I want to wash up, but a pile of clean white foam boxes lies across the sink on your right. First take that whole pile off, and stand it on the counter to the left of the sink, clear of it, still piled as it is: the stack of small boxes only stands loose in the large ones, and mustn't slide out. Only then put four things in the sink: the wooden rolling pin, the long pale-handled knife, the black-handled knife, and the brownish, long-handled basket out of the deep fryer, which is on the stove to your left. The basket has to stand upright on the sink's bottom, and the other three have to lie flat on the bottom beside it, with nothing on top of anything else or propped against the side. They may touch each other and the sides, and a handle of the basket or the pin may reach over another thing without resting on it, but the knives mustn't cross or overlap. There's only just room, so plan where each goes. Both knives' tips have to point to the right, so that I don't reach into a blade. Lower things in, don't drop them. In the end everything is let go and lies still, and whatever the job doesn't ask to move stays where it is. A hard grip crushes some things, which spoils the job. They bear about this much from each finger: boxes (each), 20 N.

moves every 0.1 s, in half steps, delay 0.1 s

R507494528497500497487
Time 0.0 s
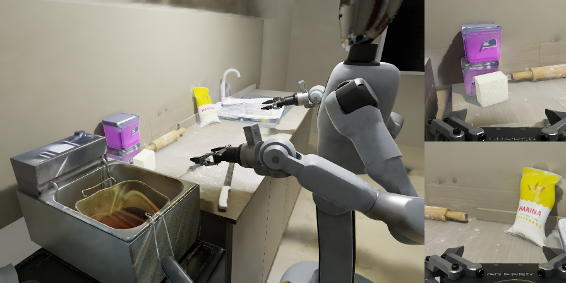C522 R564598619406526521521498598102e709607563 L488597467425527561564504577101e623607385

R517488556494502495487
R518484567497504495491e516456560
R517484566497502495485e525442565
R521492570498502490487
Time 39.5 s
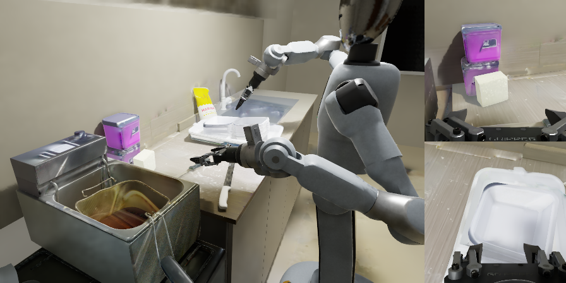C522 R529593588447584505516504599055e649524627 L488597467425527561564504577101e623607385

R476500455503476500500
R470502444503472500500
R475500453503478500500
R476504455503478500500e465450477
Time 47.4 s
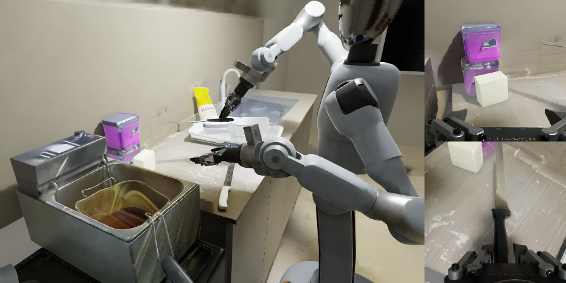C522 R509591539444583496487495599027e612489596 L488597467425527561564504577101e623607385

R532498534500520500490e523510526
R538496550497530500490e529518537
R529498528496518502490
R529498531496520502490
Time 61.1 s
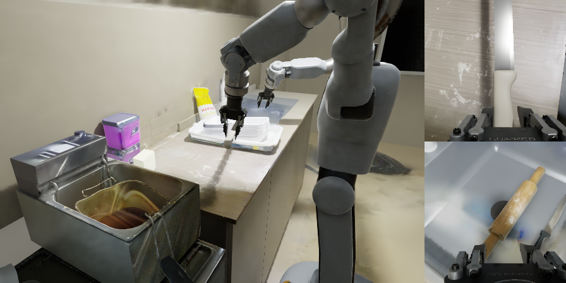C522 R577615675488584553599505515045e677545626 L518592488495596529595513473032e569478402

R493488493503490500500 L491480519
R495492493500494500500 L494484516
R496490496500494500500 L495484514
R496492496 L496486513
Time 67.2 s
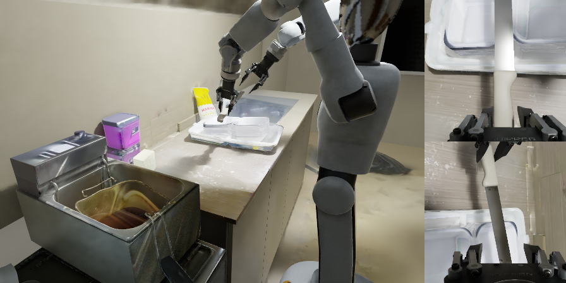C522 R536567573440580511428441537056e662467572 L515588546491593536592521468032e555473448

R481510467505490497500e469500510 L498498511
R483508474504492498500e475502516 L499500510
R483508471503492500500 L499500510e490506499
R484508473504492498500 L499500510e489506498
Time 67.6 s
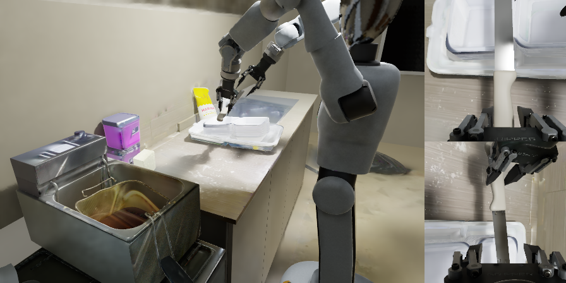C522 R532568565441580509425441529056e656466572 L515588549491593536592522468032e554473449

R487508478504492498500 L498498509
R489506482503494500500e484502509 L498498506
R492506485501496499500e485504514 L499498504
R492504485501496499500 L499500504
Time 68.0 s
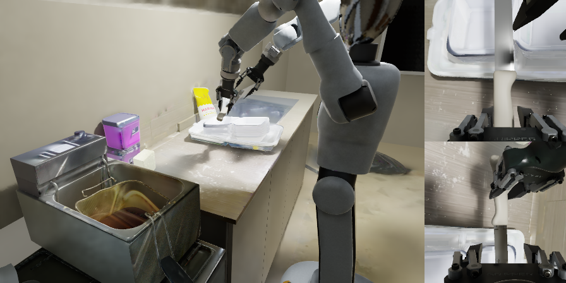C522 R529569561441580509423441524056e652466571 L515587550491593536592522468032e553474450

R492504488 L500500506
R494506489503496500500 L500500506
R495506490 L499500504
R497504495
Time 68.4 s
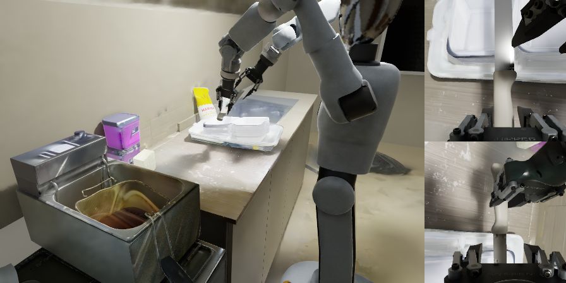C522 R528569559441580508423440522056e650466572 L515588551491593536592522468032e553474450

R497504497e494504510
Re496504510
hold
hold
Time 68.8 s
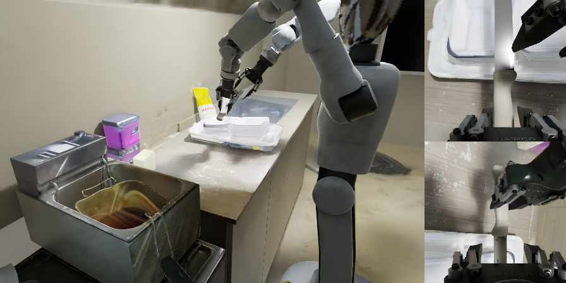C522 R528570558441580508423440522056e648466572 L515588551491593536592522468032e553474451

hold
R483522498
R467542495499498499500
R466554493
R467548495e438516528
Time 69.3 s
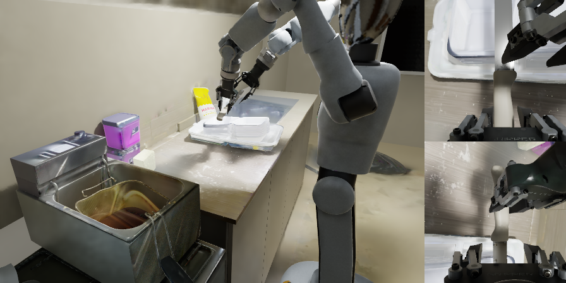C522 R523575558441580507423441521056e642467574 L515588551491593536592522468032e553474451

R477534496e458516529
R483526495496498499500
R483522498
R484522499
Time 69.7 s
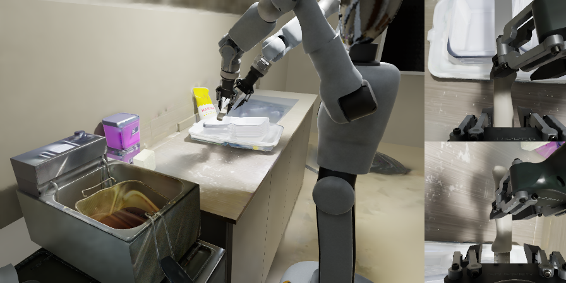C522 R518582557441581506422441521056e633469577 L515588551491593536592522468032e553474451

R489518501
R490516502
R492514503
R492514503e484512515
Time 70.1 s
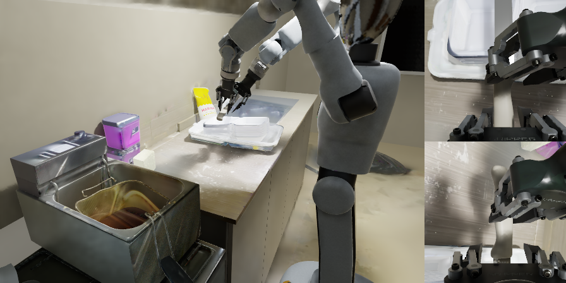C522 R516585557441581506422441522056e629470578 L515588551491593536592522468032e553474451

R493514502e484512518
R491512498
R493508499
R497504500500500500460
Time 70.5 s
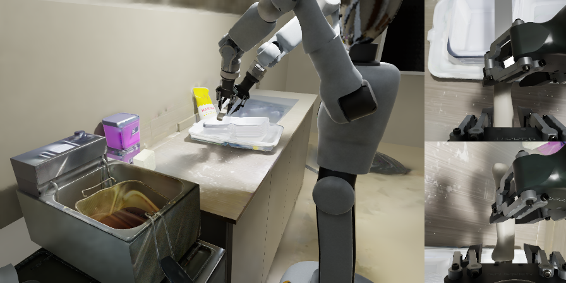C522 R514587557441581506422442522056e626472580 L515588551491593536592522468032e553474451

R500502500500500500460
R500500500500500500460
R500500500500500500471
R500500500500500500470
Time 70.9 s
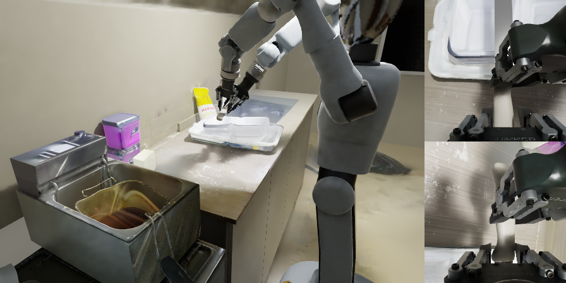C522 R514587557441581506422442522031e626472581 L515588551491593537592522468032e553474451

R500500500500500500470
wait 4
L500500500501500501523
L500500500501500501523
L501500499500500500519
L501498499500500500506
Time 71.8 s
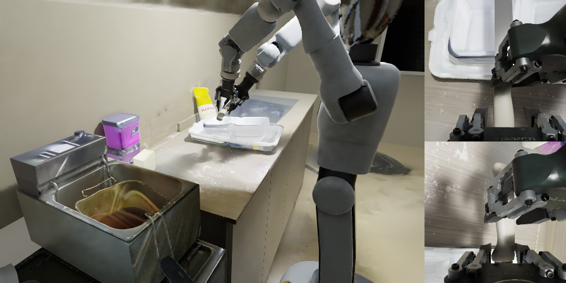C522 R514587557441581506422442522031e626472581 L515588551490592537592523468050e553474450

hold
hold
hold
L498476482
L495452466
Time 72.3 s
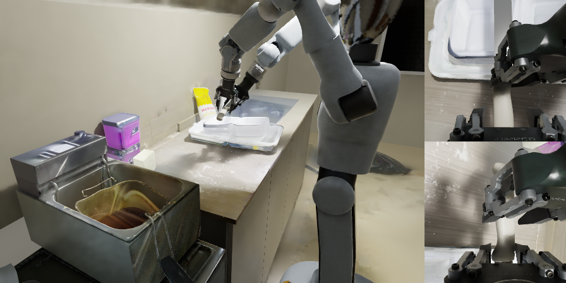C522 R514587557441581506422442522031e626472581 L515587551491593537592522467053e554474449

L491442459
R514502526 L492450452
R527504551497502497490 L490454445500494500500
R533504562497504495490 L487460448499492499500
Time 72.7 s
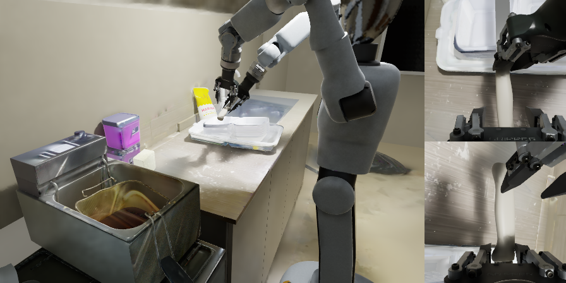C522 R516588560442581505421442522031e628473582 L514575542490592537592523468053e559471441

R530502562497504495490 L484476443499488499500e537486474
R533502565496504496490e546514538 L478490435500482497500e538486475
R530502562496504496490e545516540 L479496436497484497500
R530502559496502496490 L482500439497484497494
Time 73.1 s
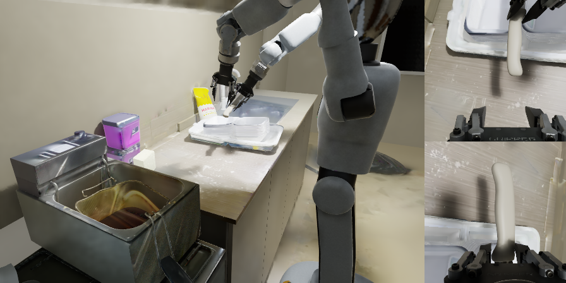C522 R523589572445583504420446524031e636474589 L510571530488593536595521477053e565468433

R531502565496502496490 L481498437498482496494
R529500563497504497490 L482500442498482496500e534488492
R529500563497504497490 L482500442498482496500e540484503
R532500563496504496490 L479500436497482497500
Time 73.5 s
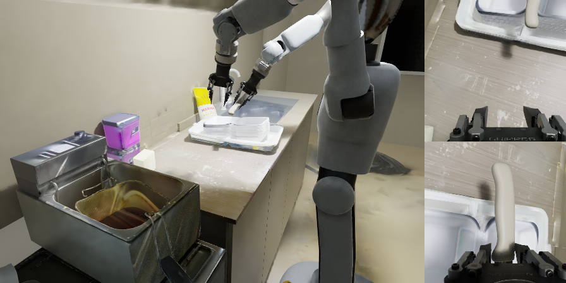C522 R529590584448585502418449526031e644477594 L506570519486593534598518489048e570467429

R528500562496504496490 L480500442497484497500
R528500562497504497490e539524529 L484500443498484496495
R531500568497504497490e541526532 L481502437500482497495e531490501
R528500559494504498490 L481502440500482497500e533488511
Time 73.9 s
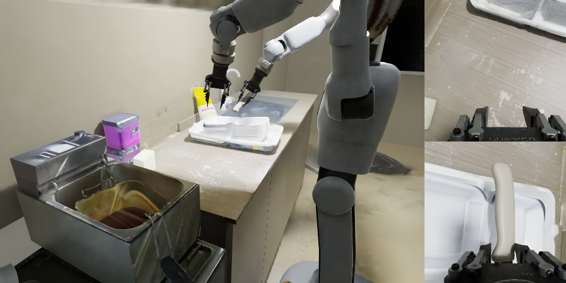C522 R536591596451587500417453529031e651481599 L502570507484594531599516501045e574466426

R526502561496504496490 L481502440497482497500
R531504565496502496490 L479504439497482497500
R529504563 L481504443498484496500
R529504563497504497490 L481504443498484496500e513494509
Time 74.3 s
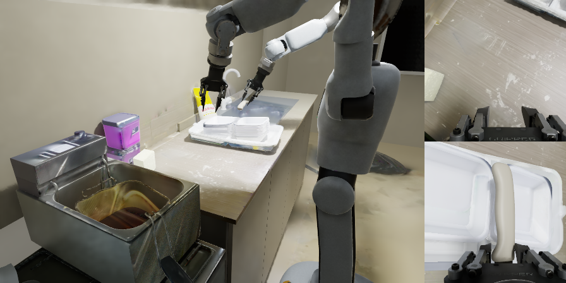C522 R542592608453588498415456531031e657484602 L498570495483594528598514513043e579465426

R532508563496504496490 L477504439498482496500e515492516
R528508562497504497490e522526520 L475504443497482497500
R528510562497504497490e520528523 L475506443499482499494
R528512562496504496490 L475506441499482499494
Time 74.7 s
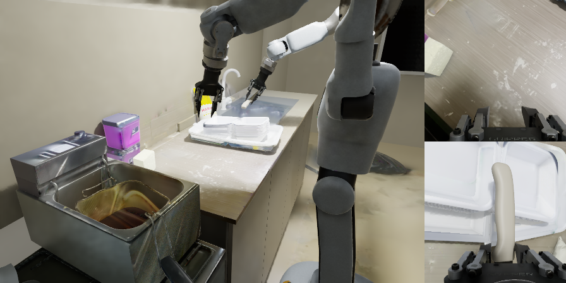C522 R548594620456590496415460533031e661488606 L494572483482595525596511525042e580464427

R528514562496504496490 L475508443500482497500e501498511
R529518561498502496490 L474508445500482497500e497496519
R532522563497502495490 L474512439497482497500
R529520558496504496490e508528521 L475512443497484497500
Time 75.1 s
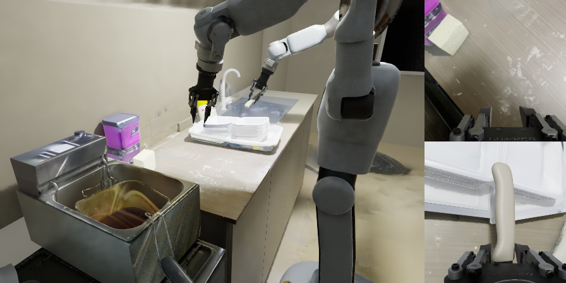C522 R554597631459591494414463535031e663493609 L489573472481596522592510537037e580464427

R528524562497504497490e510532522 L474514445498482496500
R529528561496502496490 L472516441498480496500e483502517
R529526558497504495490 L474514445497482497500e483500522
R529528558498504496490 L474514445497484497500
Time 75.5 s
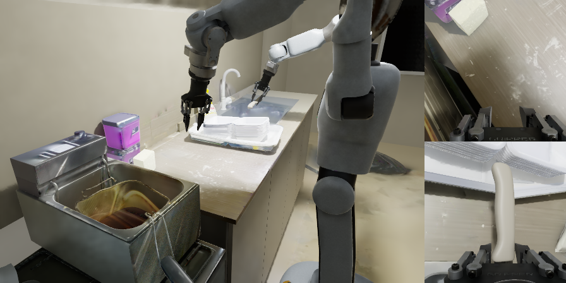C522 R560602643461592492413467537031e664498613 L484576461481596519587508548037e577465428

R529532558497502497490 L473516444499484499500
R530532556496504496490 L474518445500484497500e475504516
R529532558497504495490 L474518448498482496500e470504524
R528534559 L470520441496482496500
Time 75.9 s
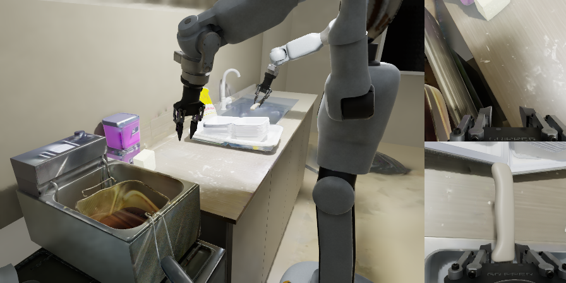C522 R566608654464593490413470539031e662502616 L478580450481597517581506558037e572466429

R524534554497502497490e494534522 L473518446497484497500
R526534552496504496490e491536522 L473520446499482499500
R525534557498504496490 L470520444499482499500e464512522
R524532554498502496490 L474520445498484496500e462512531
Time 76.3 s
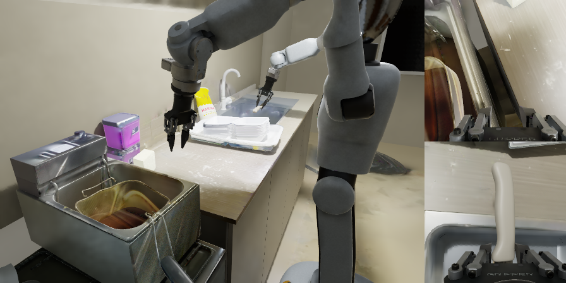C522 R571615664466593489413473540031e659508620 L473584440481597513573505568037e566468430

R526534552497502497490 L473518444496484496500
R526534555497502497490 L471516445497484497500
R526532552498502496490 L476516449499484499500
R515518535e494530513 L483510468499490499500e475510528
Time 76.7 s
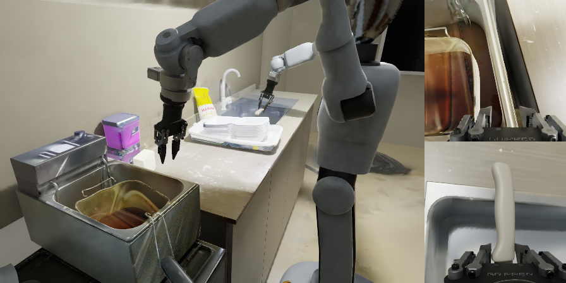C522 R576622674468594487412476541031e655514624 L468588429482598510565504576037e559471433

R511514526499502499490e499530513 L486508474499492499500e474510538
R507514525 L487508470496492499500
R511516526499502499490 L487506470499494499500
R511512521 L489506479499494499500
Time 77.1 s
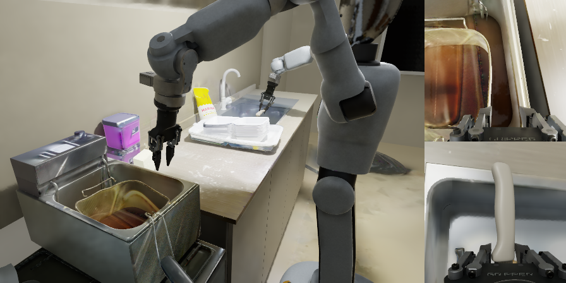C522 R579625680469594486412477542031e653519626 L465590424482598509561504579037e554473436

R508510518500502497490 L492506479499494499500e482510524
R504508514e499522507 L492506485e482508529
R504506514e503524508 L495504482497496500500
R502506513 L494502486
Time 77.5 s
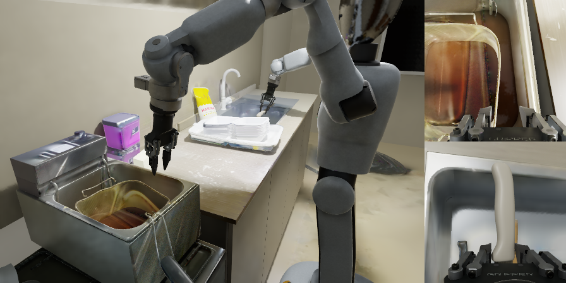C522 R580627683471595486412479543031e651522627 L463591421483598508558503581037e551475439

R506508514 L494502486499496499500
R505506510 L495502488e486508519
R503502505 L497502492e488506519
Re503510503 L498500493
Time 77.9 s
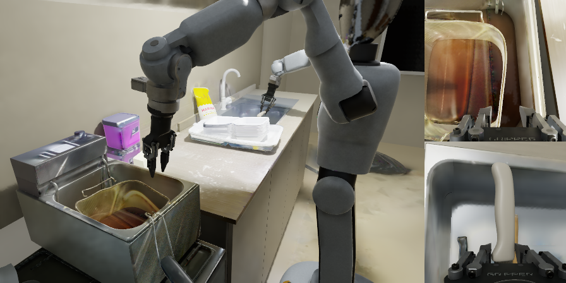C522 R581629685470595486412479543031e651524628 L462592419483598508556503583037e549476440

Re503510503
hold
hold
hold
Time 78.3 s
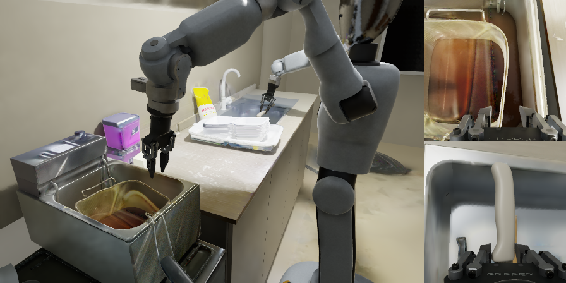C522 R581629685470594486412479543031e651526628 L462592418483598507556503583037e548477440

hold
R501528501 L496514502
R500554503499498499490 L492530503
R503568500 L490538505
R499566501 L490540505
R499564499e491538508 L489538503e475520510
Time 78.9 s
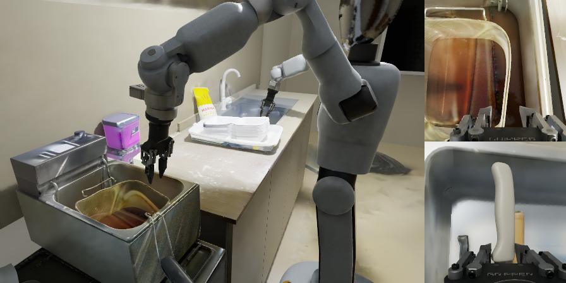C522 R582639686471595485412479543031e648530629 L460597418483598507556504583037e546479441

R499566499e493542507 L489538503e477520511
R497564500 L492536500
R503566500 L490534502
R499566499 L493532505
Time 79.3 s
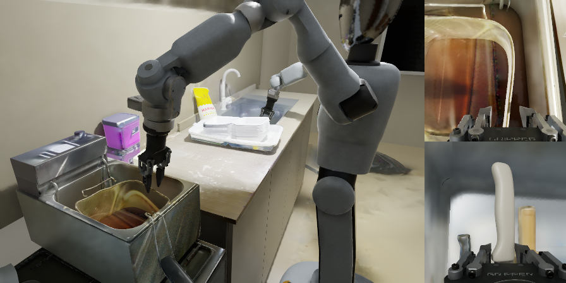C522 R582653686471595485412479543031e645538630 L458605419483598507556504583037e541483442

R497566497 L493530505
R499554499 L493526505
R500542500e494534500 L495526503
R497528500e500526500 L496526502
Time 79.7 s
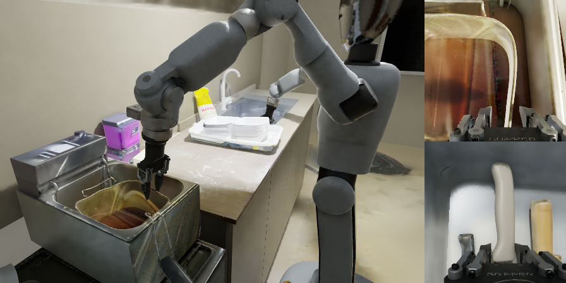C522 R582665686471595485412480542031e640545631 L457610420483598507556504583037e538485442

R496520499 L497524503e486514509
R500510503500500500518 L497514503500500500462e491508510
R497502500500500500518 L501504499499500499462
R496500499501500501515 L500500500500500500475
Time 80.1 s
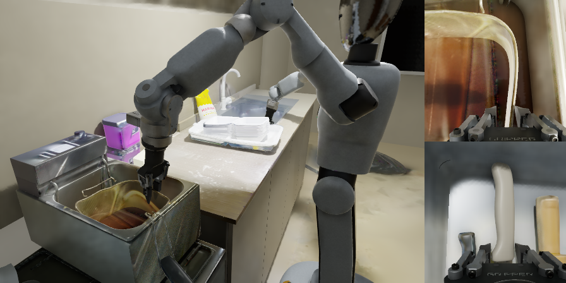C522 R582668686471595485412480543038e639548631 L456614420483598507556503583015e536488443

L500500500500500500494
hold
hold
hold
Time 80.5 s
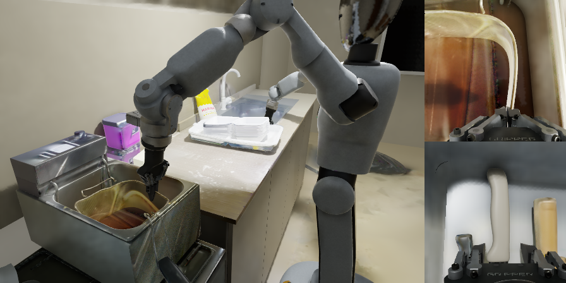C522 R581668686471595486412479543047e640547631 L456614420483598507556504583002e536487443

R512468505 L500472500
R520436510 L500444500
R515414510501498501500 L493426499
R507410501503494503500 L489422498
R495402488506488505500e572460494 L493426496
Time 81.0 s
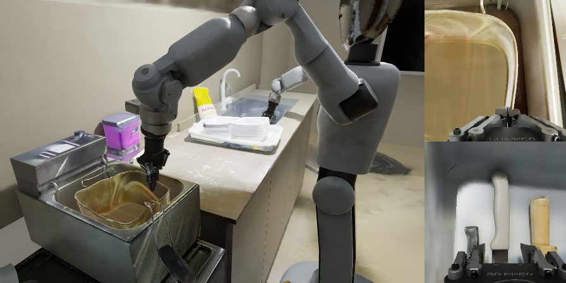C522 R585656687472595486411480541047e647541630 L457604421485599508556502583002e540484444

R487396478509482505500e579466490 L493426496
R469394456508478509500 L491424498
R463396445510476509500 L491422498
R465406434510474509500 L490422496
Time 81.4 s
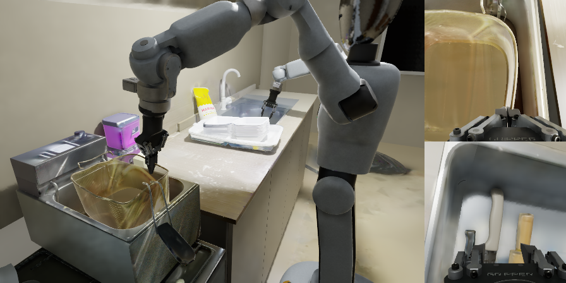C522 R585638684472595488407477530047e660534629 L457592421485599508556502583002e544480444

R463412424510472509500 L491424495
R464416420513472509500 L491424498
R463416416513472509500 L491424498e515488513
R464416414513470509500 L491422498
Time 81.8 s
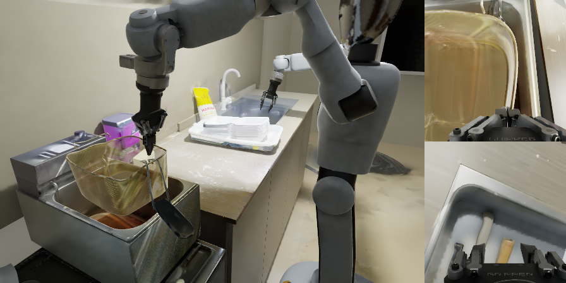C522 R580619668470595492405471508047e675534625 L457577421485599508556502583002e548477445

R466418418513470509500 L493422493
R476450452507482507500 L491450495
R488482484503494503500 L491478498
L499494499
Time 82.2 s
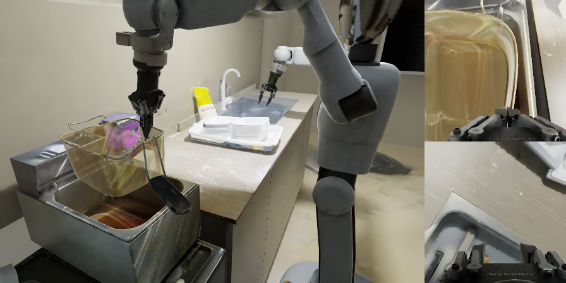C522 R574607656467594493406467491047e680537624 L456566420484598508556503583002e549476447

L499494499
L499496499
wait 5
R495482482501494501500 L518500519497514500498
R490466467506488502500 L538502539497528500498
R482454457507486504496 L548504554499534499498
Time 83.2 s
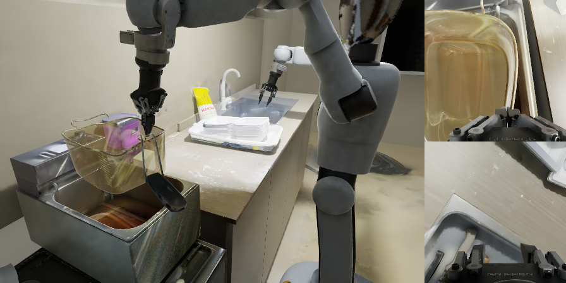C522 R574605654468595494406467488047e680537624 L459565422483598507562505578002e552475448

R485456457507486504500 L551510551497534497498
R485456457506484505500 L550510550497534497498e550472474
R483456458506484505500 L550508552498534496498e551472457
R485458460507486504500 L549506557500534497498
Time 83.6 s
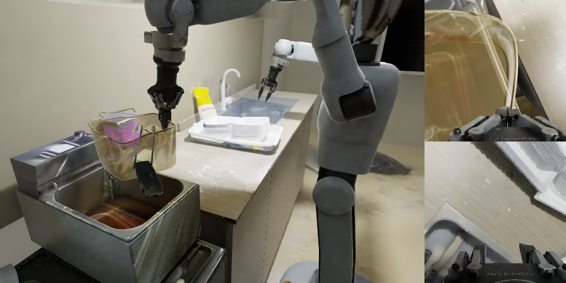C522 R571596646466594495409466476044e681536623 L469565431486599507580507560002e561469448

R485456457507484504500 L547508555499534499498
R483456456507484504500e500470494 L550508552497534497498e542484468
R486456458507484504500e501464493 L550508550497534497498e540486450
R488458460507484504500 L549508557500534497498
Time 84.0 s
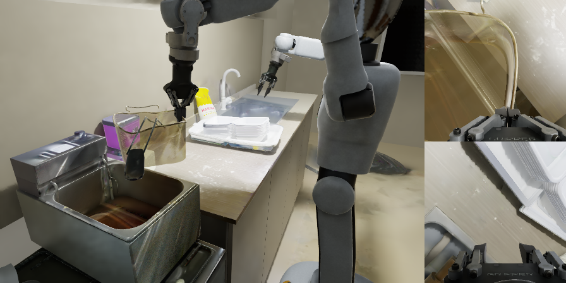C522 R568588637465593496413466465044e681533623 L478566441489599507592508539002e570465444

R486458458507486504500 L550508555500534497498
R486458458507486504500 L550506552497534497498e530494460
R486456458509484502500 L550506550497534497498e527496446
R486458458509484502500e497454489 L549506557500536497498
